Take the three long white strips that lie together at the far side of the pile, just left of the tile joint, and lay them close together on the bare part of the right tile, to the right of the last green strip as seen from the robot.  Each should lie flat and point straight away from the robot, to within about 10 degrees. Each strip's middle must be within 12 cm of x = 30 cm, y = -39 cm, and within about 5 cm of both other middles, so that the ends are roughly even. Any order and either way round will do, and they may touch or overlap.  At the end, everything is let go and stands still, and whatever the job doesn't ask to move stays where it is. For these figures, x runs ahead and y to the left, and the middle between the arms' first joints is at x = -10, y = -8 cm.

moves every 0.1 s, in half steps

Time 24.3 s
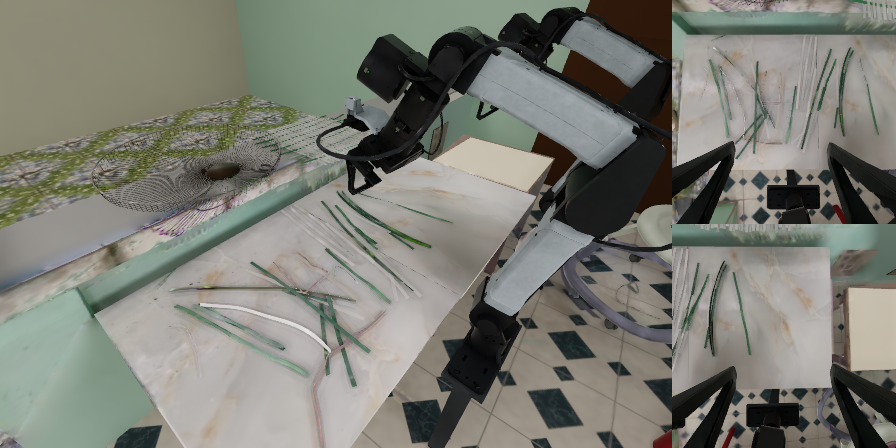C538 R609582484467590529566500575098 L517579382465588532567500574098

L488520520500500500493
L478538539501502502493
L467554557501502502485
L457556564503502503488
L449552566504500507493
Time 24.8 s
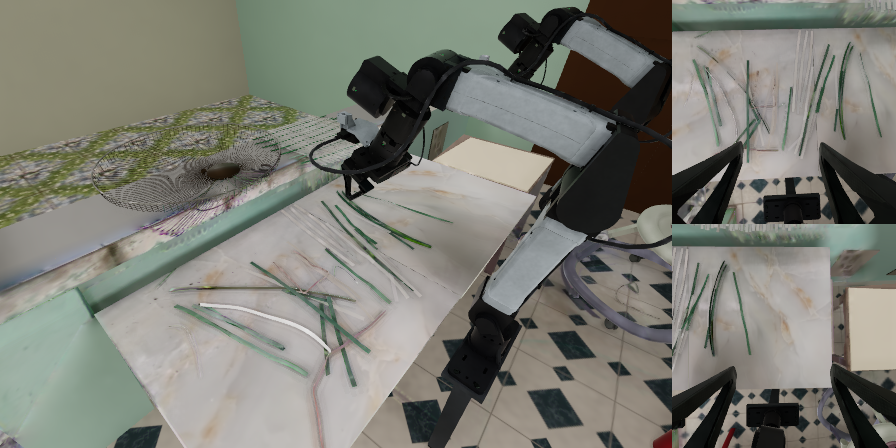C538 R609582484467590529566500575098 L515589389469589533570498572081

L459532547504498507500
L460530549505496509489
L458532553505496509489
L456548563505498506494
L463540549
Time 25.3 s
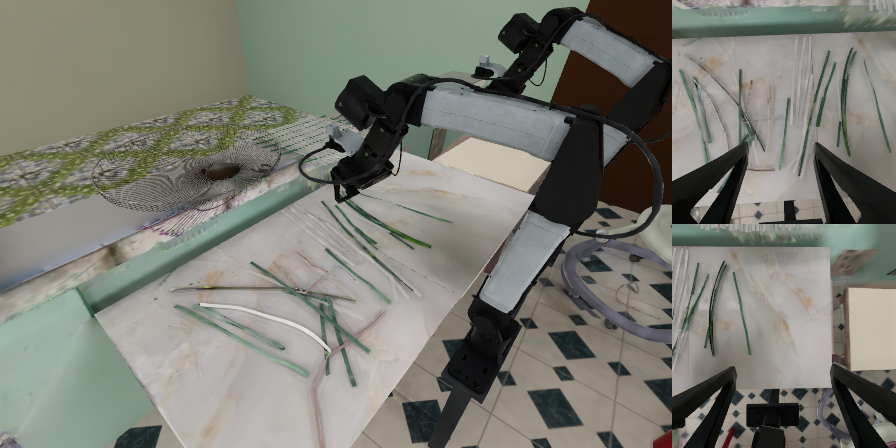C538 R609582484467590529566500575098 L509598399468588534571499571070

L460540549502498506488
L461536553504498507488
L459546563504500507494
L466540549
L464542548504498505488
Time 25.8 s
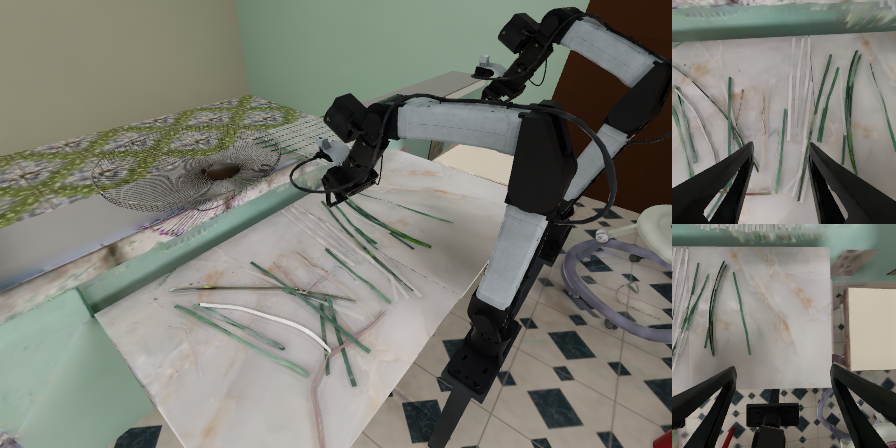C538 R609582484467590529566500575098 L504607408468588535572499570058

L461540553505498506488
L458550562504500507494
L467542551
L466544549501500504486
L463542552504500505486
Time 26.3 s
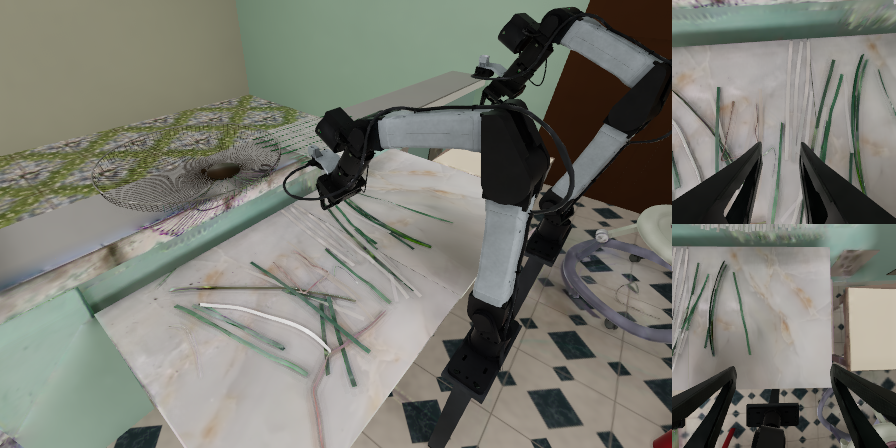C538 R609582484467590529566500575098 L498616417467587536573499569041

L458548562505500506492
L466534552505500506500
L462530555506500508489
L457526557508500509489
L450538565508500509494
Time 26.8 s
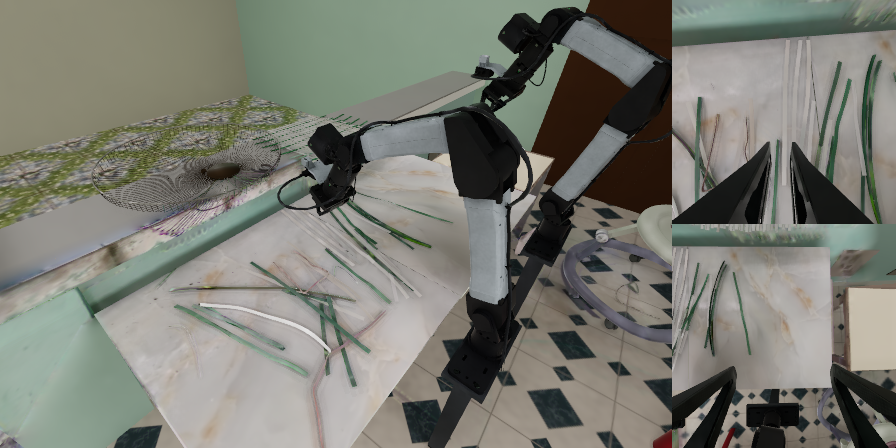C538 R609582484467590529566500575098 L493628426468587537574499567023

L463532552505500509500
L466534547504498507500
L467526541506498508500
L462526542506498508500
L465530537505498506500
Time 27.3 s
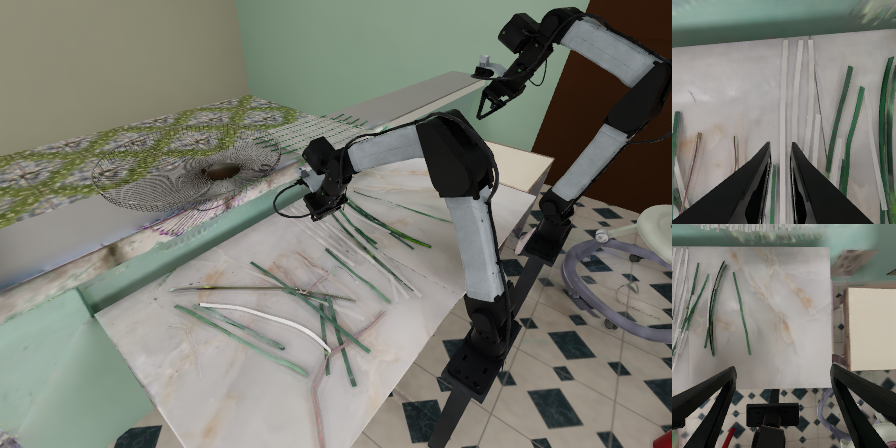C538 R609582484467590529566500575098 L488638432468587537574499567023

L470524533504498505500
L478508526504498505500
L481502524505498506500
L482502523505498506500
L482508523504498505500
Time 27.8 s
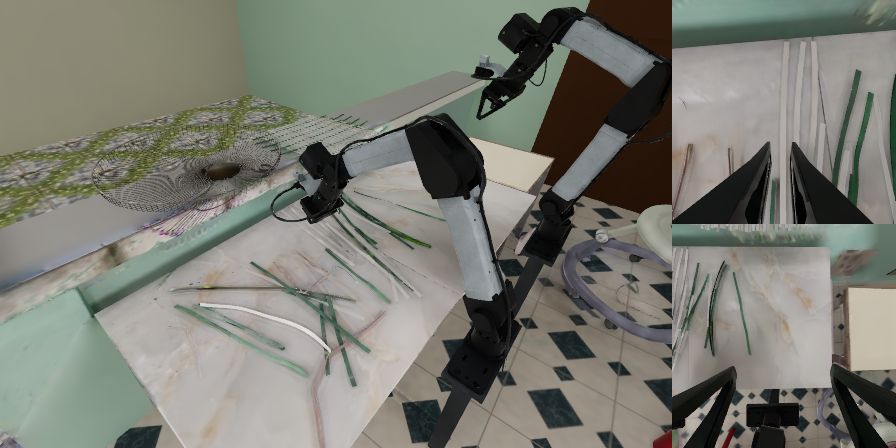C538 R609582484467590529566500575098 L486642435467586538574499567023

L484516518
L484516518
L484512518
L484506518
L486500517
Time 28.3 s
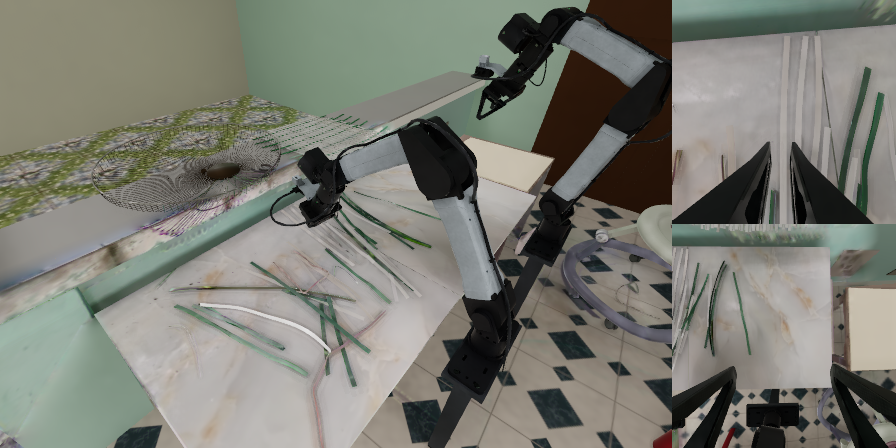C538 R609582484467590529566500575098 L485645436468587538574499567023

L487496516
L489494515
L489496515
L493498511
L497500505
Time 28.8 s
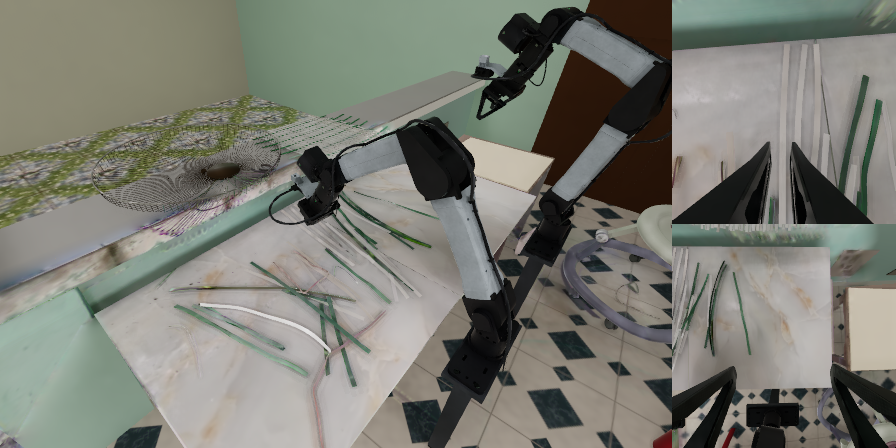C538 R609582484467590529566500575098 L484645437466586539574499567023

hold
hold
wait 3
L500510500
L499516498
L499528498
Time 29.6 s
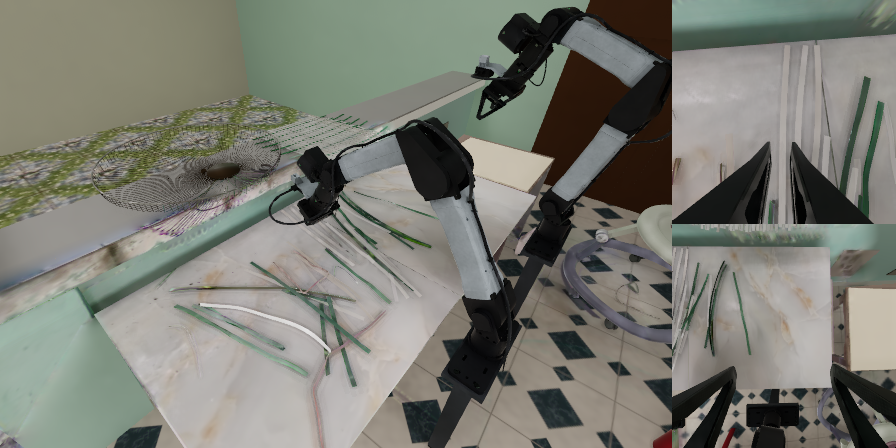C538 R609582484467590529566500575098 L483645438465585539574499568023

L500538497
L503544495
L506550492
L508546491
L508540491
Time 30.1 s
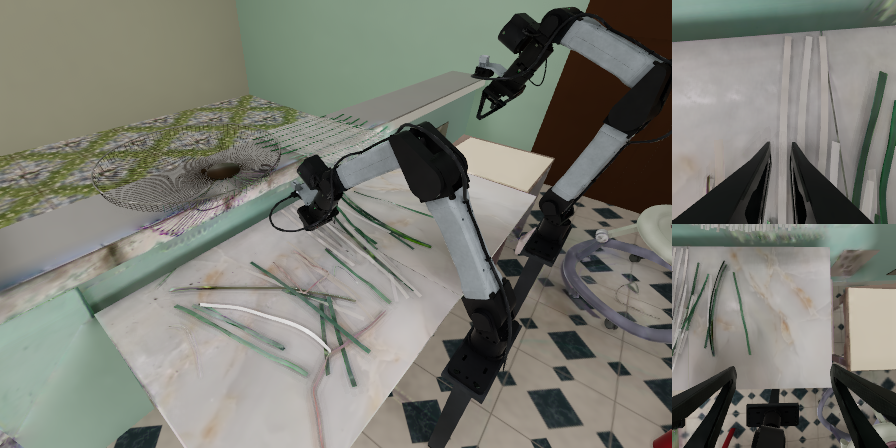C538 R609582484467590529566500575098 L482651439465585539574499568023

L508536491
L508534491
L508536491
L508536491
L509530489
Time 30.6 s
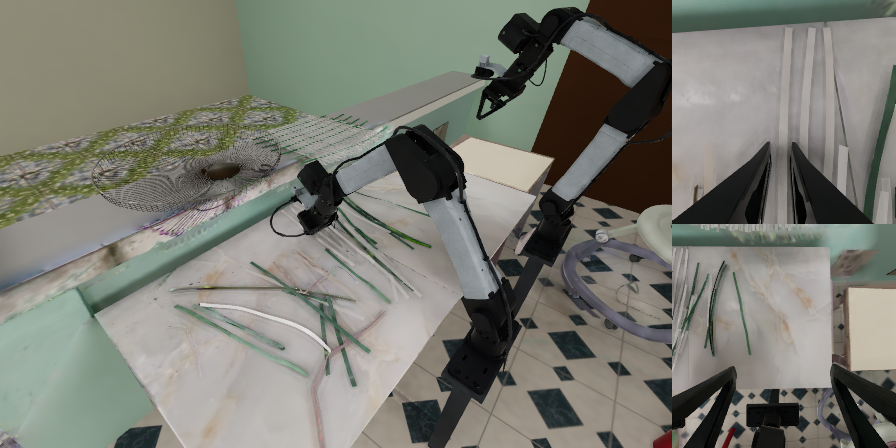C538 R609582484467590529566500575098 L482655439465585540574499568023

L509530489
L511528488
L511530488
L511532488
L511528488495500497495
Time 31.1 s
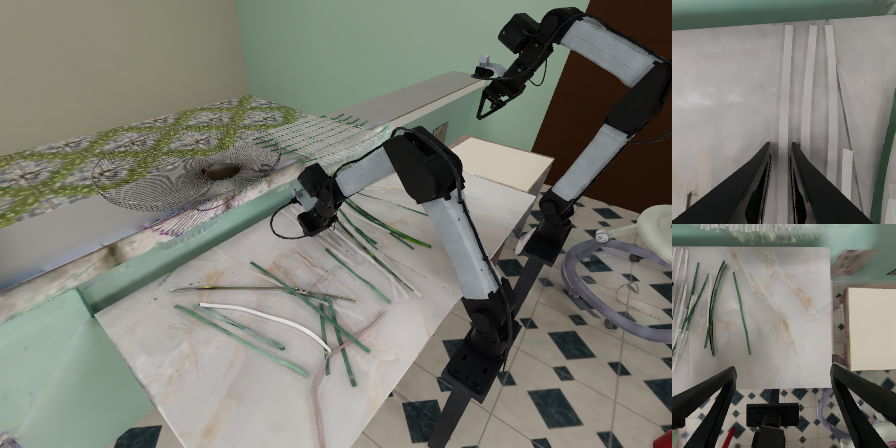C538 R609582484467590529566500575098 L482656439464584540574499568022

L513528487495500497495
L514528486493500495494
L517528486495500494500
L518528485495502494500
L518528485495502494500
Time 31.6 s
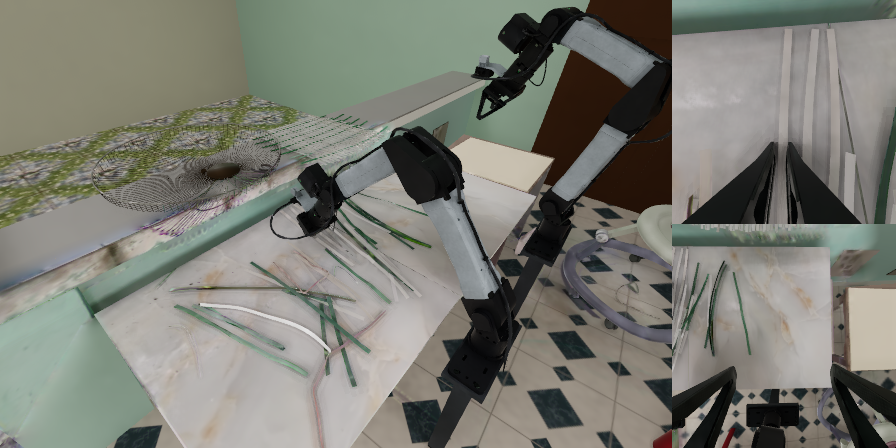C538 R609582484467590529566500575098 L481656439462583541573500568015

L518528485494502492500
L520528483492502491500
L521526482492502491495
L520526483492502491495
L521526482492502491495
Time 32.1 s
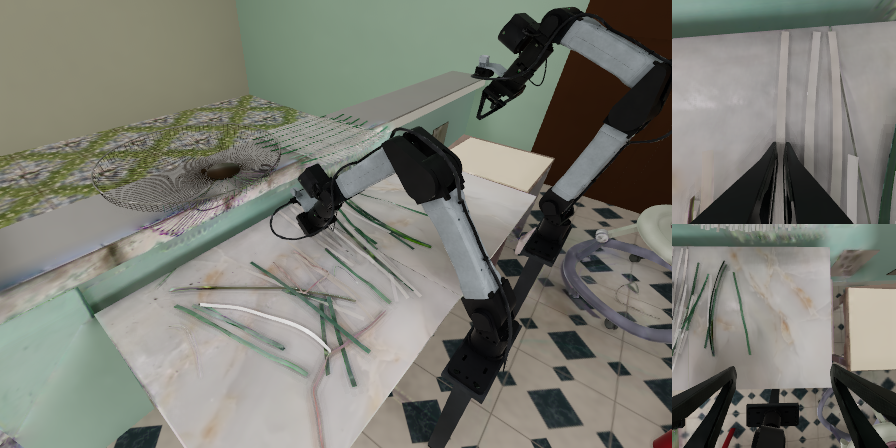C538 R609582484467590529566500575098 L480656439461582541573501568009

L523526484491502489500
L523526484491502489500
L523526484491502489500
L523526484491502489500
L523526484491502489500
L523526484491502489500
L523526484491502489500
L523526484491502489500
L523526484491502489500
L523526484491502489500
L523526484491502489500
L523526484491502489500
L523506484491502489495
L523486484491502489495
L524464482491502489495
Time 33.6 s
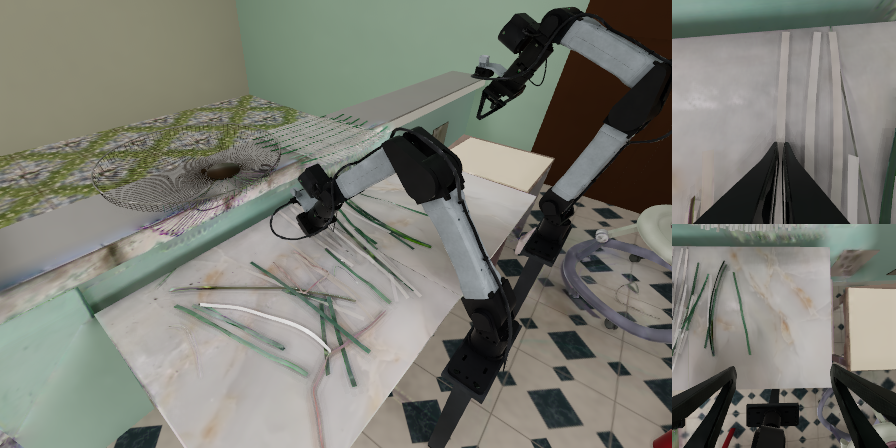C538 R609582484467590529566500575098 L480656439461583540573501569008

L526444481494502490505
L529426476494502490500
L529410476498502494500
L517418486
L506426498505502503500
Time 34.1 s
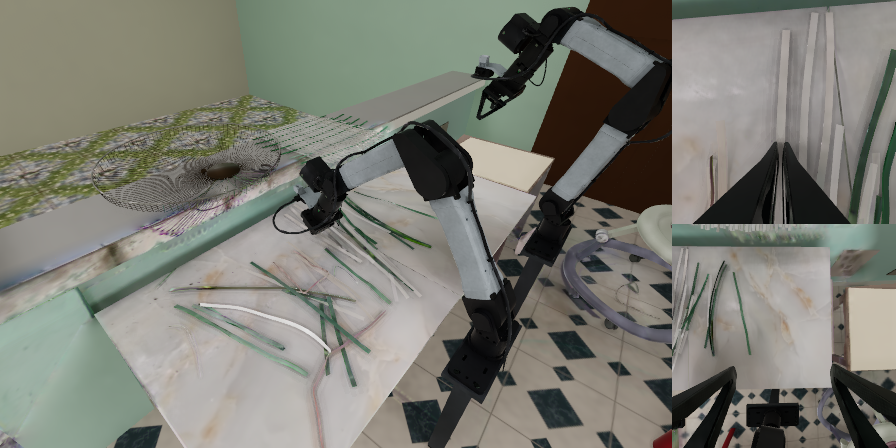C538 R609582484467590529566500575098 L486651434467588534573501568008

L497438505508502506500
L495444509508502506500
L490442513509502508500
L489442515511502509500
L487442516513502510500
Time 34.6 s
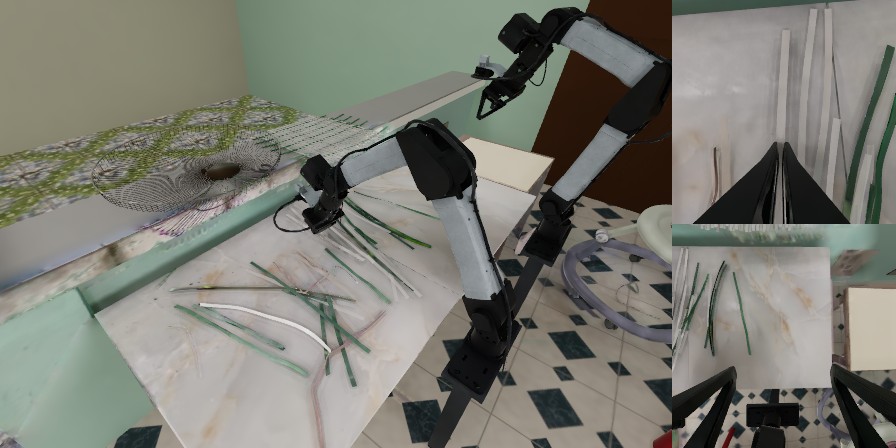C538 R609582484467590529566500575098 L487650433468589533573500568008

L486450517511502509500
L487468513508500506500
L489488509
L497502503
L498506501
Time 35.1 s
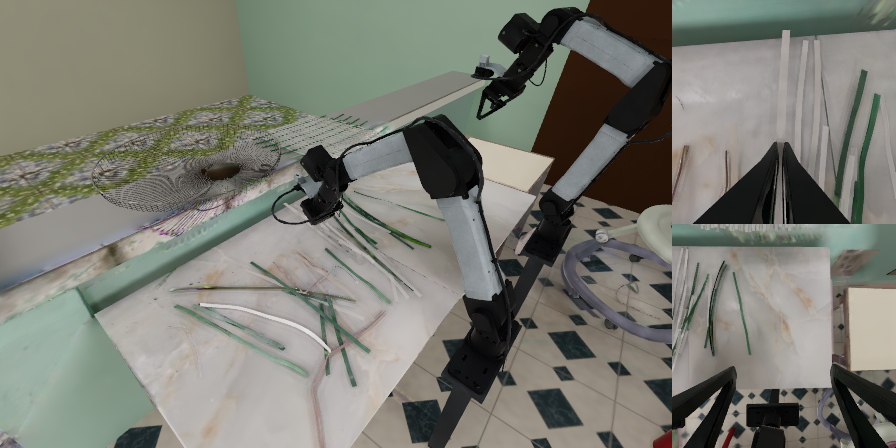C538 R609582484467590529566500575098 L485643435465586538573500568008

L498504501
L497504500
L497506500
L498506501
L500506500
L500506500
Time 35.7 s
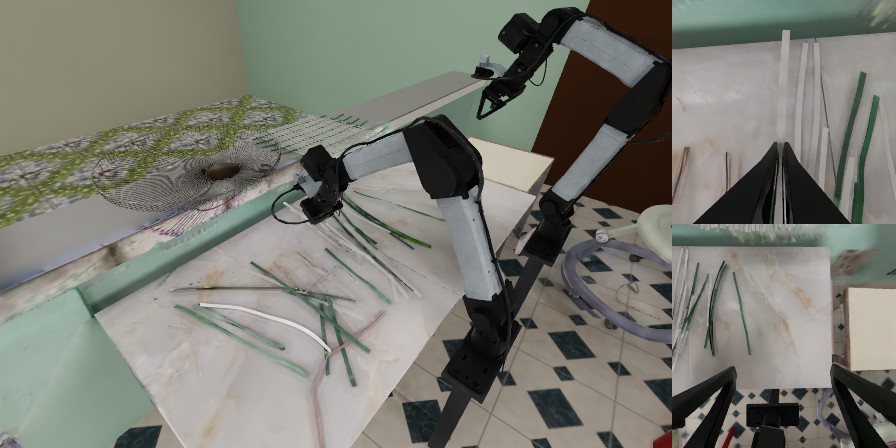C538 R609582484467590529566500575098 L485643435465585538573500568008

L500506497
L500506497
L502506499
L502506499
L502506499
L500506497
L502506499
L528498503
L556490508500500497500
L581480510502498496500
L594462513506496498500
L588444515508494501500
L555450506508492504500
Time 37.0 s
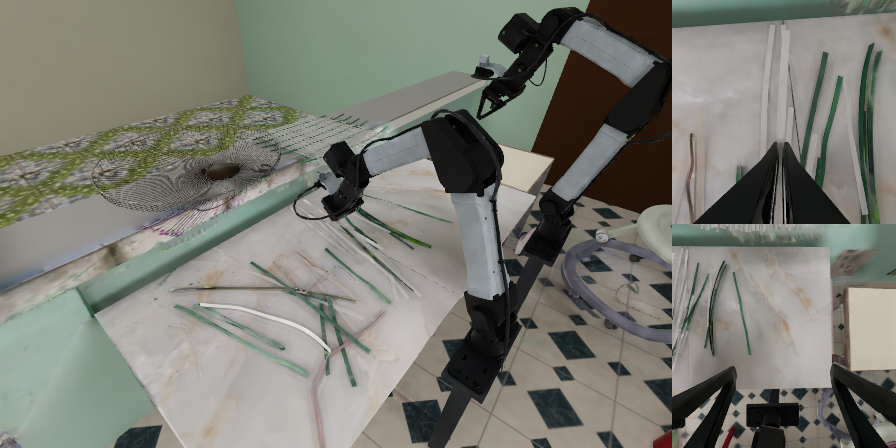C538 R609582484467590529566500575098 L500643439469587539575497566008

L553462508505490503500
L560474510503488500500
L576476512502488499500
L564474511503492500500
L561476514503490500500
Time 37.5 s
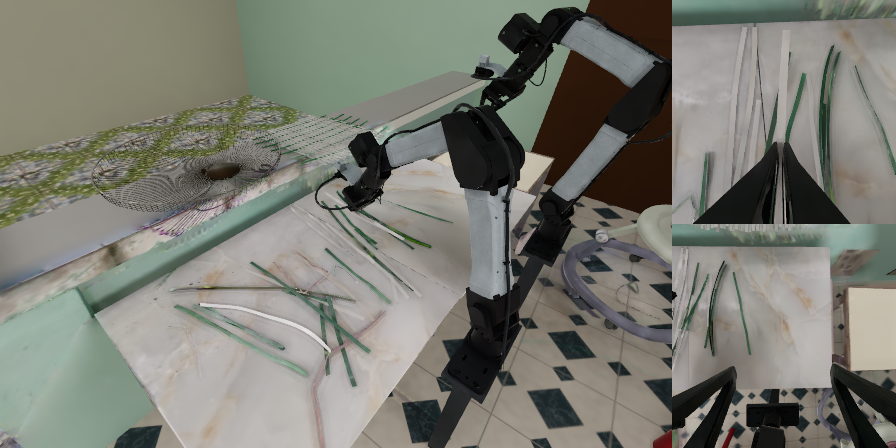C538 R609582484467590529566500575098 L514638445469585543575494566008

L558480517502488499500
L566486523502486499500
L554486515502488499500
L553486523502490499500
L547488528502488499500
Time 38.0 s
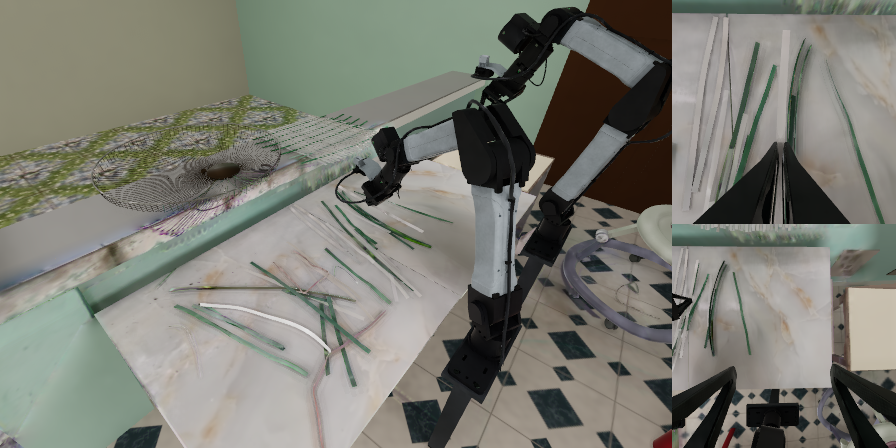C538 R609582484467590529566500575098 L527637452471585544574491567008

L552490540503488500500
L539494535501488502500
L547508534499490498500
L544514534496488498500
L552512543497488500500
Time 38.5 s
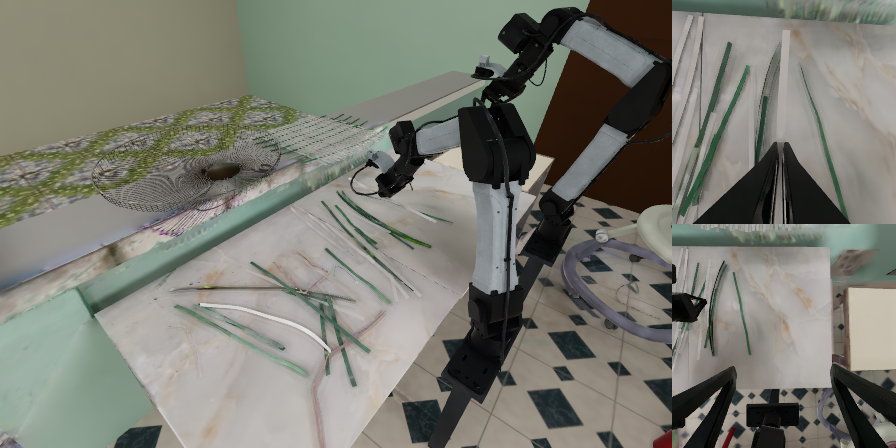C538 R609582484467590529566500575098 L536636460471584546572488568008

L543508532497488500500
L546510530497490500500
L544510531497488500500
L550510541498488501500
L538512530496488501500
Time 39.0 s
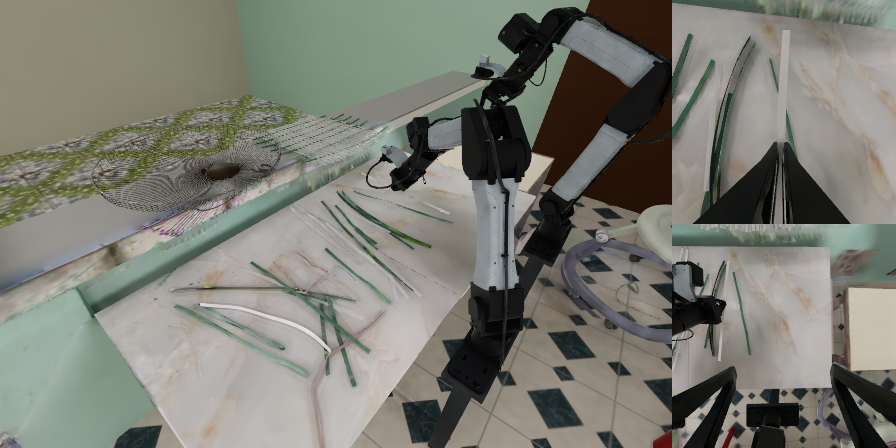C538 R609582484468590529566500575098 L549637472471583548571485569008

L546512530496490501500
L544512531496488501500
L550512541497488500500
L539514528496490501500
L542516525496490501500
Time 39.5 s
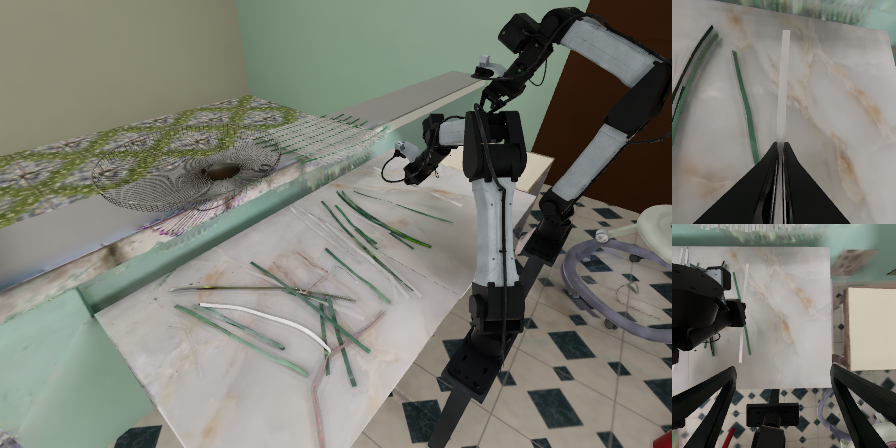C538 R609582484468590529566500575098 L561638482473583549570482569008

L542516525494488502500
L551516539497488503500
L540516526494490502500
L544526521494490502500
L540530523494488502500
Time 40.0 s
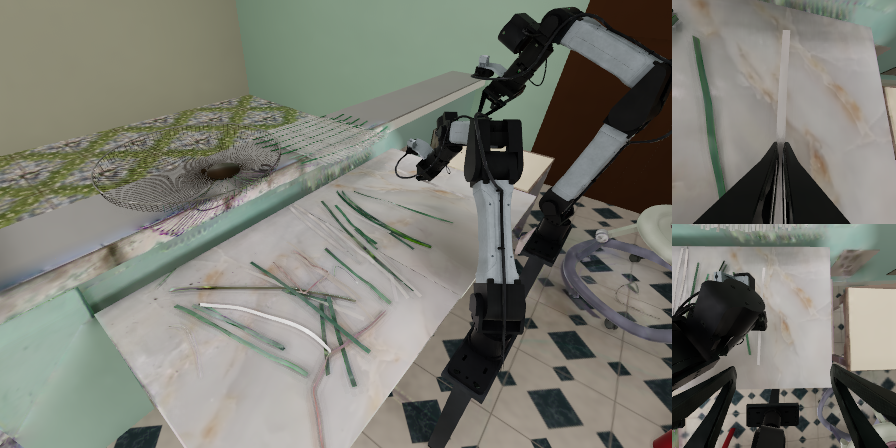C538 R609582484468590529566500575098 L572639492473582551568478570008

L545534535496488501500
L534534521494490502500
L526546507491492505500
L515552496490492506500
L507550502492492506500
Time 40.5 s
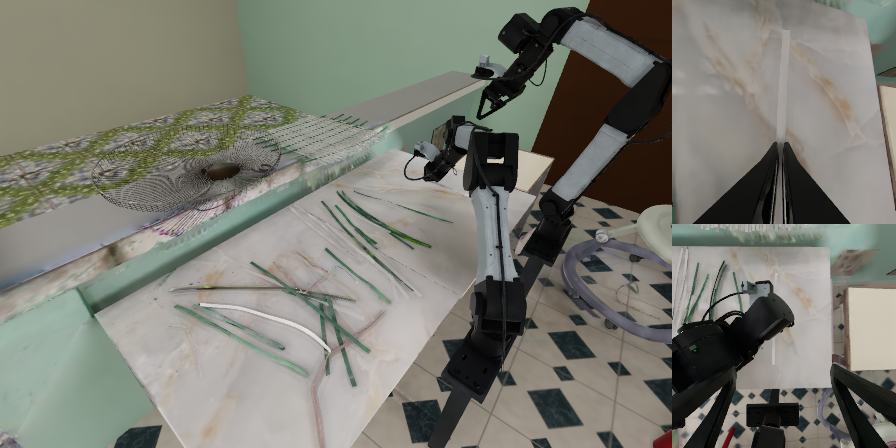C538 R609582484468590529566500575098 L580645499474582551566477571008

L507548502492492506500
L506542501492494506500
L503530497494494505500
L499526493494494505500
L497524490495494507500
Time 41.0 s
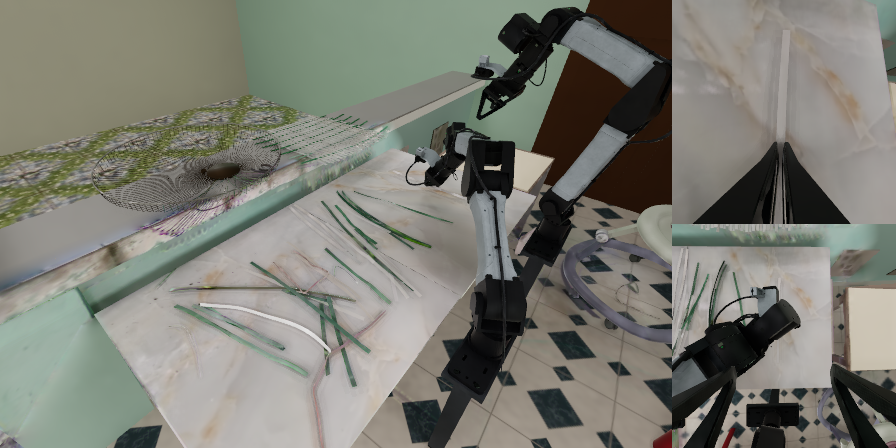C538 R609582484468590529566500575098 L582650501474582550565477572008

L495526491495494507500
L495532491494496508500
L496538493494496508500
L496536493495496507500
L496528493495496507500
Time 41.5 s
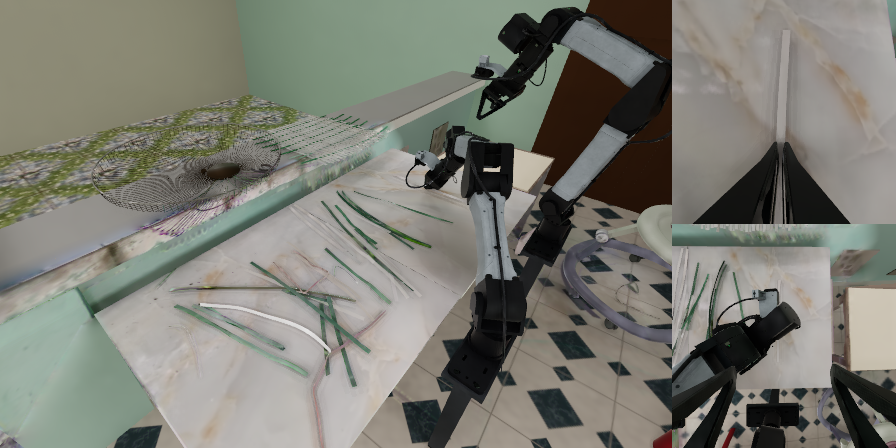C538 R609582484468590529566500575098 L582653501473583549565478572008

L496516493497496505500
L495516491495496507500
L495516491495496507500
L495516491495496507500
L495516491497496505500
